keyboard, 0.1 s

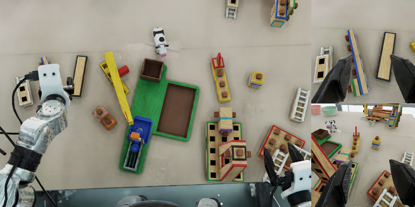R 280 778 137, -20 26 95, 98 1 20, 52. L -252 825 331, -16 59 79, 99 6 16, 51. Camera 928, 0 95 31, 100 0 0

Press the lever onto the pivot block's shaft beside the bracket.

R> d1 w3 L> a6 f5 w2 k1 q3 l1
